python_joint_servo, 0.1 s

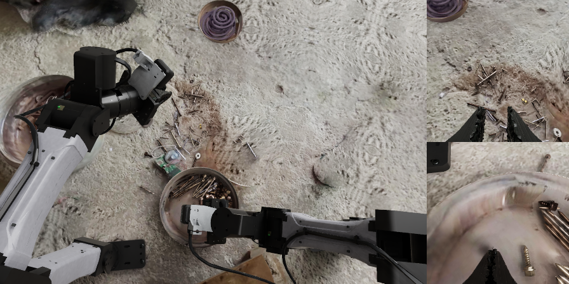R joints 79 94 33 22 -2 -1, 75 83 41, 13 77 -63, 99 -17 0, 2. L joints -18 87 69 -32 27 27, 358 115 187, 40 -60 -69, -82 -57 2, 20. Camera 85 27 794, 24 -2 -97, -9 -100 0
right.servo_j([1.378, 1.644, 0.583, 0.386, -0.033, -0.013])
right.gripper.move(0.002)
left.servo_j([-0.311, 1.512, 1.201, -0.559, 0.463, 0.463])
left.gripper.move(0.020)

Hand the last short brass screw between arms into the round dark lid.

right.servo_j([1.382, 1.648, 0.582, 0.408, -0.024, -0.006])
right.gripper.move(0.001)
left.servo_j([-0.311, 1.502, 1.205, -0.561, 0.462, 0.465])
